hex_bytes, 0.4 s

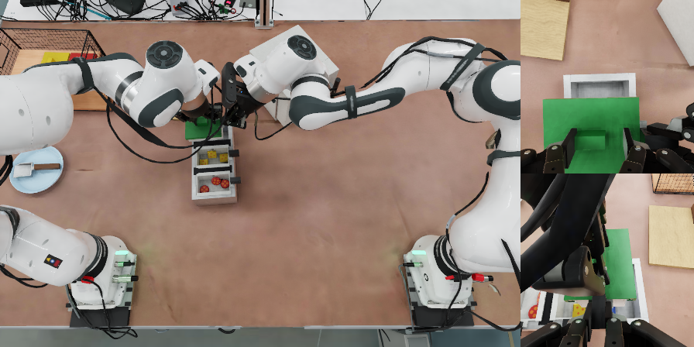R -103 837 481, -57 82 -4, -7 0 100, 17. L -170 837 477, 6 99 15, 100 -7 4, 54. Camera 1044, 0 94 34, 100 0 0

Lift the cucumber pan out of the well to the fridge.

805805802800800800FF87FB7FD7FE800800800663
